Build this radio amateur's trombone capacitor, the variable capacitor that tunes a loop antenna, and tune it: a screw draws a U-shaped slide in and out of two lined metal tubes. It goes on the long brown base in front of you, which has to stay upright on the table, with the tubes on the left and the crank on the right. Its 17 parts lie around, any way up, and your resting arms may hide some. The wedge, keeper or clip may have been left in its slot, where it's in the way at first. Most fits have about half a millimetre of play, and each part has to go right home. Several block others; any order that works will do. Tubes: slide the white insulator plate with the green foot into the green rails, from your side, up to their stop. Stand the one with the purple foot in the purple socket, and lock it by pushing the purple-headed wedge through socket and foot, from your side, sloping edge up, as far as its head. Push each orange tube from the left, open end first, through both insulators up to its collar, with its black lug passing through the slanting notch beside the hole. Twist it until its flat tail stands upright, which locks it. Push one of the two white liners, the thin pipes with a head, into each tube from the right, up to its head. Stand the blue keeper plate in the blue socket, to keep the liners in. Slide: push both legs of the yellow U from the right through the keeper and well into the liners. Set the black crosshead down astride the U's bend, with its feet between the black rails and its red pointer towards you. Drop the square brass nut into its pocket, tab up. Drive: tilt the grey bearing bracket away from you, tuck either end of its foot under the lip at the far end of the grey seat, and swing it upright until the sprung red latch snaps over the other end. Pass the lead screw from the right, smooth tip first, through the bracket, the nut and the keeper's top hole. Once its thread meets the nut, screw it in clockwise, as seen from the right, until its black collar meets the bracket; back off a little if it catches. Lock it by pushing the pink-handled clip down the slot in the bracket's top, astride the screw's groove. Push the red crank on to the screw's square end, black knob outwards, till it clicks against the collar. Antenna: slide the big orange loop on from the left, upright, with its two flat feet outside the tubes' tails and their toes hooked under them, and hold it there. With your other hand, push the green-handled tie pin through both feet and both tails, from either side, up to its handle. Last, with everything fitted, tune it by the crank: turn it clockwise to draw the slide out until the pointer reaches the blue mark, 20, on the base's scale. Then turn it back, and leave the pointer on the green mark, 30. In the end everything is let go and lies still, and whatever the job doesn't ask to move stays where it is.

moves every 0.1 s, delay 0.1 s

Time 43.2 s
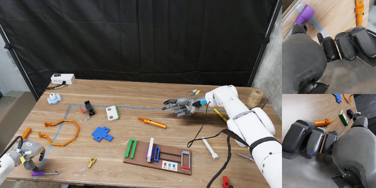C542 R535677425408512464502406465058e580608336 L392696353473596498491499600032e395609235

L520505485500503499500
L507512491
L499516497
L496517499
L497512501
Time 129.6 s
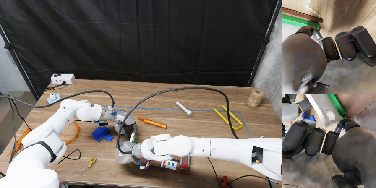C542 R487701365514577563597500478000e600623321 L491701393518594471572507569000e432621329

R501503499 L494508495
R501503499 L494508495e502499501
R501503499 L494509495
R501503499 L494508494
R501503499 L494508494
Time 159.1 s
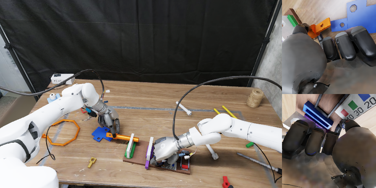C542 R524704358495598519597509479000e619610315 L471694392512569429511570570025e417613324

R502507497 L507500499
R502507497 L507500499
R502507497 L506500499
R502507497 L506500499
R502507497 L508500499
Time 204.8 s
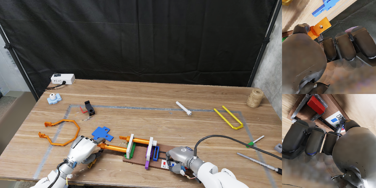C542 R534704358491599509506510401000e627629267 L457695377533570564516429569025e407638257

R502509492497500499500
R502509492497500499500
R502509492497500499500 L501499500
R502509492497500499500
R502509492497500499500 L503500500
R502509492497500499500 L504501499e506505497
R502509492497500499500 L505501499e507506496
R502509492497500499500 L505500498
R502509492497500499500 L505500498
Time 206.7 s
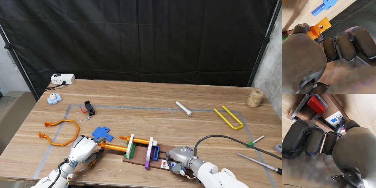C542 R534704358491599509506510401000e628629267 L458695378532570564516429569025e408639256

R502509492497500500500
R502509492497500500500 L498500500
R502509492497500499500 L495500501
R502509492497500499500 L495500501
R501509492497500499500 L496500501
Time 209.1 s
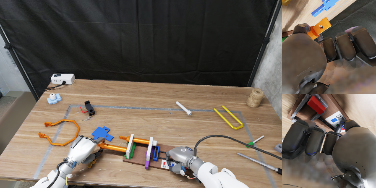C542 R534704358491599509506510401000e628629267 L457695378533569564516429569025e409639255

R502509492497500499500 L501501499
R501509492497501500500
R502509492497501500500
R502509492497500499500
R502509492497500499500
R502509492497500499500
R502509492497500499500 L501500499
R501509492497500499500
R501509492497500499500 L502500499
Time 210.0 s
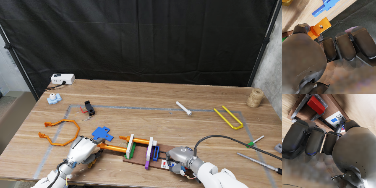C542 R534704358491599509506510401000e627629267 L457696377533570564516429569025e409640255

R502509492497500500500 L503500500
R502509492497500500500 L504500500
R502509492497500499500 L505499499e506504495
R502509492497500499500 L505499499e507505495
R502509492497500499500 L506498499
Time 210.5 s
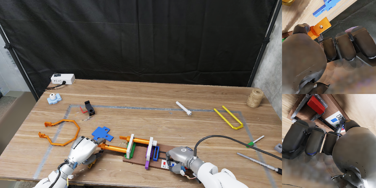C542 R534704358491599509506510401000e627629267 L458696377532570564516429569025e410640254

R502509492497500499500 L506499499
R502509492497500499500 L505498499
R501509492497500500500 L505498499
R501509492497500500500 L505499499
R502509492497500499500 L505499499
R502509492497500499500 L505499498
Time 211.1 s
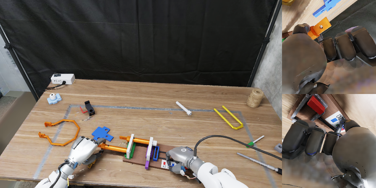C542 R534704358491599509506510401000e627629267 L458696377531570564515430569025e411641254

R501509492497500499500 L505499498
R501509492497500499500 L505499499
R502509492497500500500 L505498498
R502509492497500500500 L505498498
R502509492497500499500 L505497498
R502509492497500499500 L505497498
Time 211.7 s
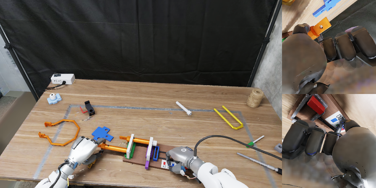C542 R534704358491599509506510401000e627629267 L458696377531570564515430569025e411641254

R501509492497500499500 L505497497
R501509492497500499500 L505497497
R502509492497500500500 L505497497e504502495
R502509492497500500500 L504497497e504503495
R502509492497500499500 L504497498
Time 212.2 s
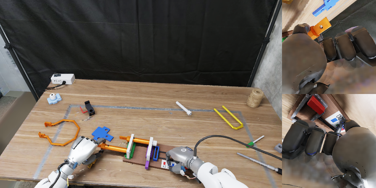C542 R534704358491599509506510401000e627629267 L458695376532570564516429569025e412641253

R502509492497500499500 L502498498
R501509492497500499500 L501497499
R501509492497500499500 L501497499
R502509492497500499500 L501497499
R502509492497500500500 L501498500
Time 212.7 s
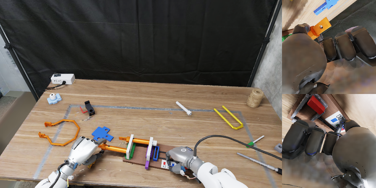C542 R534704358492599509506510401000e627629267 L458695376532570564516430569025e412641252

R501509492497500500500 L501498500
R502509492497500499500 L501498500
R502509492497500499500 L501498500
R501509492497500499500 L501498500
R501509492497500499500 L501498500
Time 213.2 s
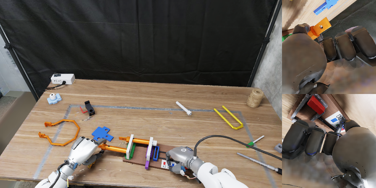C542 R534704358491599509506510401000e627629267 L458695376532570564516430569025e412641252

R502509492497500500500 L501498500
R502509492497500500500
R502509492497500499500
R502509492497500499500
R501509492497500499500
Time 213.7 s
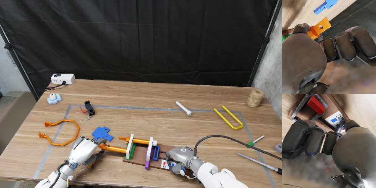C542 R534704358491599509506510401000e627629267 L459694375532570564516430569025e412641252

R501509492497500499500 L503500501
R502509492497500499500 L505501502500501499490
R502509492497500500500 L507502502
R501509492497500500500 L506502503500501499490
R502509492497500499500 L506502502
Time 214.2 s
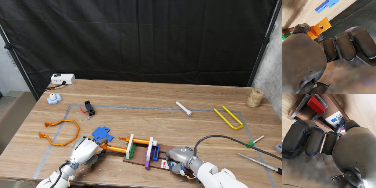C542 R534704358491599509506510401000e627629267 L461695376534570563516429569025e412642252

R502509492497500499500 L506501502
R501509492497500499500 L507501501
R501509492497500500500 L505501501
R502509492497500500500 L505501501
R502509492497500499500 L506501501
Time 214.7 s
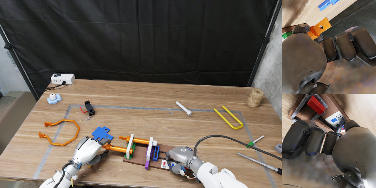C542 R534704358491599509506510401000e627629267 L464695376535569563516429569025e413643253

R502509492497500499500 L507501500
R502509492497500499500 L507501500e508506497
R502509492497500499500 L506501500e508506497
R502509492497500500500 L505501500
R502509492497500500500 L506501500
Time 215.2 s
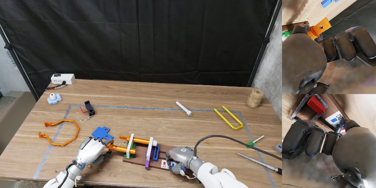C542 R534704358491599509506510401000e627629267 L467695375535569563516429569025e416644251

R502509492497500499500 L507501499
R502509492497500499500 L506501499
R501509492497500499500 L506501499
R502509492497500499500 L507501499
R502509492497500499500 L508501499
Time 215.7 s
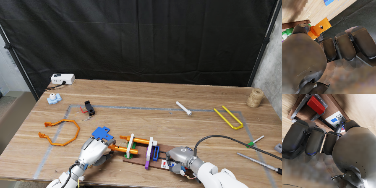C542 R534704358491599509506510401000e627629267 L470695375535569563516429569025e417645250

R502509492497500499500 L508501499
R502509492497500499500 L506501500
R501509492497500500500 L506501499
R502509492497500500500 L507501499
R502509492497500499500 L508501499
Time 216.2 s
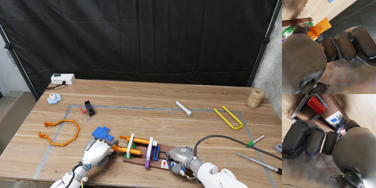C542 R534704358491599509506510401000e627629267 L473695374535569563516429569025e418646250

R502509492497500499500 L508501499
R502509492497500499500 L506501499
R502509492497500499500 L506501499
R502509492497500499500 L507501499
R502509492497500499500 L509501499
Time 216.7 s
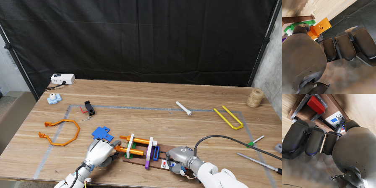C542 R534704358491599509506510401000e627629267 L476695374535569563516429569025e419646249

R502509492496500499500 L509501499
R502509492496500499500 L507501499
R502509492497500500500 L503501500
R502509492
R502509492
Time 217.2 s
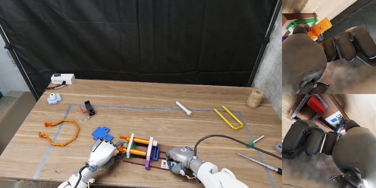C542 R534704358491599509506509401000e627629267 L479695373535569563516429569025e420647248

R502509492497500499500
R502509492497500499500
R502509492497500499500
R502509492497500499500
R502509492497500499500
R502509492497500499500 L500501500500500500506
R502509492497500499500
R502509492497500499500 L500501500500500500514
R502509492497500499500 L499501499500500500514
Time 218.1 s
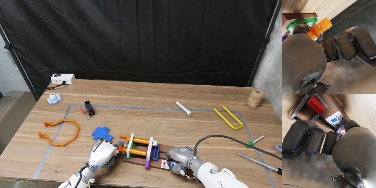C542 R534704358491599509506510401000e627629267 L479695373535569563516429569026e420647248

R502509492497500499500 L500501499491501501509
R502509492497500499500 L500502499482501501500
R502509492497500499500 L500496498479502501500
R502509492497500500500 L500497497479502501500
R502509492497500500500 L499497498478502501500
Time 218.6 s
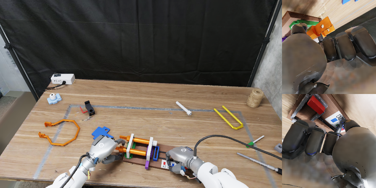C542 R534704358491599509506510401000e627629267 L480696373535585540517452586034e417645249

R502509492497500499500 L499497500478502501500
R502509492497500499500 L499496501478502501500
R502509492497500499500 L499496502479501501500
R502509492497500499500 L499496503480501501500
R502509492497500499500 L499496504481501501500
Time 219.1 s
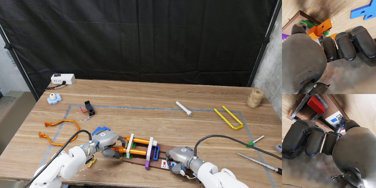C542 R534704358491599509506510401000e628629267 L480696372534594502519490598034e413643256

R502509492497500499500 L499496504490501501488
R502509492497500499500 L499497504498500501488
R502509492497500499500 L500500500500500500482
R502509492497500499500 L500501499499500500488
R502509492497501499500 L499502499499500500477
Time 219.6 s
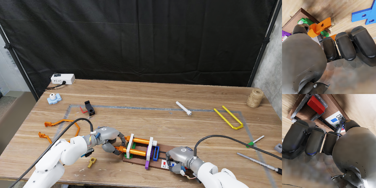C542 R534704358491599509506510401000e627629267 L480694373533594494520499598026e413643262

R502509492497501499500 L499501500500500500477
R501509492497500500500 L499501499500500500477
R501509492497500500500
R502509492497500499500 L499502499
R502509492497500499500 L499502499
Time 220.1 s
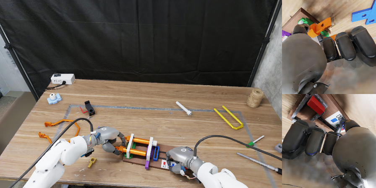C542 R534704358491599509505510401000e627629267 L480694373533594494520499598026e413643262

R502509492497500499500
R502509492497500500500
R502509492497500500500
R502509492497500499500
R502509492497500499500
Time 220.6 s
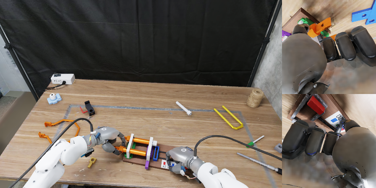C542 R534704358491599509505510401000e627629267 L480694373533594494520499598026e413643261

R501509492497500499500
R502509492497500499500 L500500499507500500490
R502509492497500499500 L500500499515499499490
R501509492497500500500 L500501498518498498490
R501509492497500500500 L501501497517498497490
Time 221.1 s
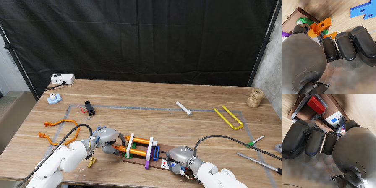C542 R534704358491599509505510401000e627630267 L480694373534593511519481596026e413643257

R502509492497500499500 L500501497517499496490
R502509492497500499500 L500501497517499496490
R502509492497500499500 L500501498517499496490
R502509492497500499500 L501501498518500496490
R502509492497500499500 L502501498518500496490
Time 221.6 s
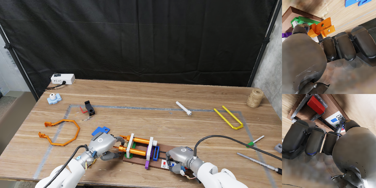C542 R534704358491599509505510401000e627630267 L479694373539584538517453587026e416644250

R502509492497500499500 L502501499517500496490
R502509492497500499500 L501501500517500496490
R502509492497500499500 L500501501518500496490
R502509492497500500500 L501501502511499497490
R502509492497500500500 L501500503504499498490
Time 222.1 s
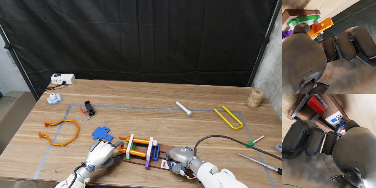C542 R534704358491599509505510401000e627630267 L480694372545565561512427568026e421648251

R502509492497500499500 L503499502
R502509492497500499500 L504499501
R502509492497500499500 L506499501
R502509492497500499500 L507499500
R502509492497500499500 L507499500
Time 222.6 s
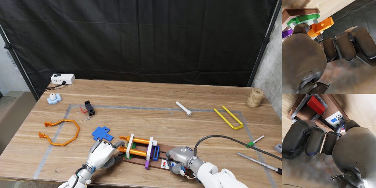C542 R534704358491599509506510401000e627629267 L481694372545564562512427567025e422649252

R502509492497500499500 L507499500
R502509492497500499500 L505500499
R502509492497500499500 L504500499
R502509492496500499500 L503500499
R502509492496500499500 L503499499
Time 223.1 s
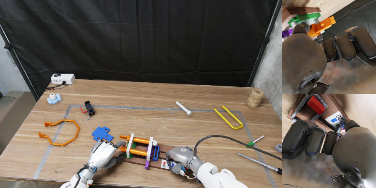C542 R534704358491599509506510401000e627629267 L482694372545564562512427567025e423649252

R502509492497500500500 L503499499
R502509492 L503500499
R502509492 L502500499
R502509492497500499500 L502500499
R502509492497500499500 L502500499
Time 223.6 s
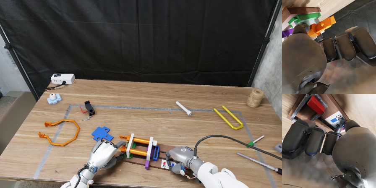C542 R534704358491599509506510401000e627629267 L482694372545564562512427567025e423649251

R502509492497500499500 L502499499
R502509492497500499500 L502499499
R502509492497500499500
R502509492497500499500
R502509492497500499500
R502509492497500499500
R502509492497500499500
R502509492497500499500 L503500500
R502509492497500499500 L506500500
R502509492497500499500 L507500500
R502509492497500500500 L506500500
R502509492497500500500 L503500501
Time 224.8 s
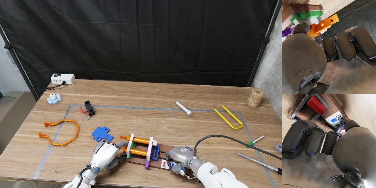C542 R534704358491599509506510401000e627629267 L485694372545564562512427567025e423649251

R502509492497500499500 L502500501501499500490
R502509492497500499500 L502500501495499501490
R501509492497500499500 L502500500488499502490
R501509491497500499500 L501499499484500503490
R501509491497500500500 L501499498482501503490
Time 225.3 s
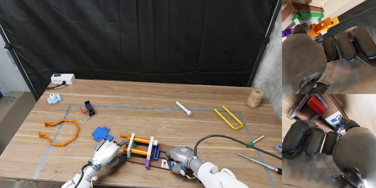C542 R535704358492599509506510401000e627629267 L485694373542573554512437577025e423648249

R501509491497500500500 L501500498482501503490
R501509491497500500500 L501500499482501504490
R501509491497500499500 L501500499481501504490
R501509491497500499500 L501500499481501504490
R501509491497500499500 L501500499481501504490
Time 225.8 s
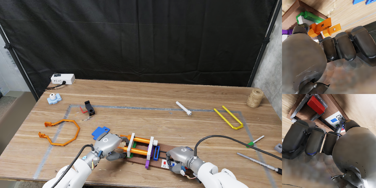C542 R535704358492599509505510401000e627629267 L485694373538589526515466593025e420647250

R501509491496500500500 L501500500481501504490
R501509491496500500500 L501500500482501505490
R501509492497500499500 L501501500482501505490
R501509491497499499500 L501501500489501503490
R501509491497500500500 L500501501496501501490
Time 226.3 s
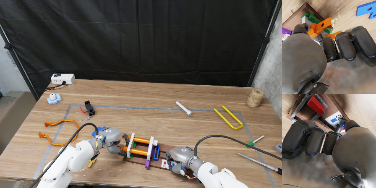C542 R535704358492599509505510401000e627629267 L485694373531595500517495598025e418647257

R501509491497500500500
R501509491497500499500 L500502499
R501509491497500499500 L500502499
R500509491497500500500 L500502499
R500509491497499500500 L500502499
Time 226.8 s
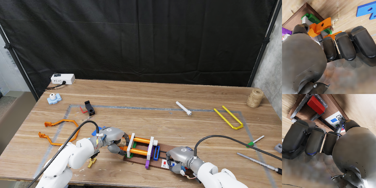C542 R535704358492599509505510401000e627630267 L485694373531595499517495598025e418647258

R501509491497499500500 L500502499
R501509491497500499500
R501509491496500499500 L500502499
R501509491496500500500
R500509491497500500500
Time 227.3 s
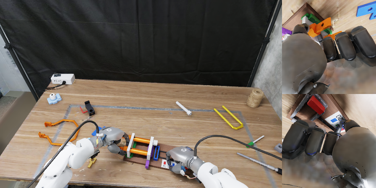C542 R535704358491599509505509401000e627629267 L485694373531595499517495598025e418647258

R501509491
R501509491497500499500
R500509491497500499500
R500509491497500499500
R501509491497499500500
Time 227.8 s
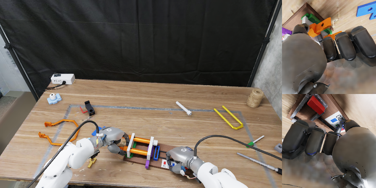C542 R535704358492599509505510401000e627630267 L485694373531595499517495598025e418647258

R501509491497499500500
R501509491497500500500
R501509491497500499500
R500509491497500499500
R500505495498500500500 L500501500
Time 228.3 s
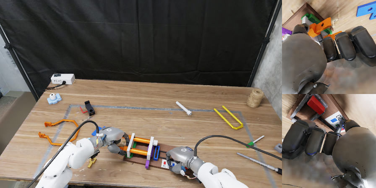C542 R535704358492599510505510401000e628629267 L485694373531595499517495598025e418647258

R500501499500500500500 L499500501
R501488501
R501476501
R506474515501505502514
R512479529502510503507
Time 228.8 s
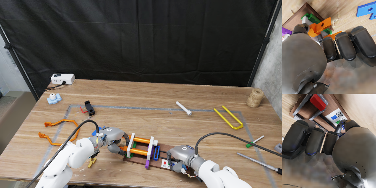C542 R536698359491599509503509400001e628628268 L485694373531595499517496598025e418647259

R510489523501508502500
R509493524501508502500
R513497528500510503506
R517497535501512504506
R511496525501508503500
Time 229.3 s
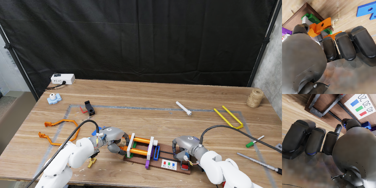C542 R543695372489599511486510402007e626631270 L485694373531595498517496598025e418647259

R510497525501508503507
R512497529501510503507
R517497536501513503500
R511496525501508503500
R510497525501508503507
